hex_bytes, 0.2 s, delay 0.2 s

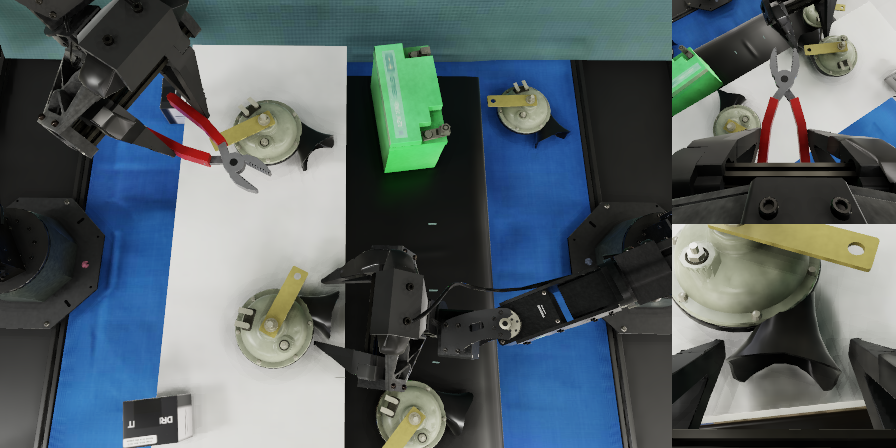R -12 603 72, -87 48 11, 12 -1 99, 67. L -151 460 233, 43 86 -28, -55 0 -84, 46. Camera 811, 0 96 28, 100 0 0

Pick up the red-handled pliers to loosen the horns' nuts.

80080080080080080000A7FC7FE7FE8008008005B3
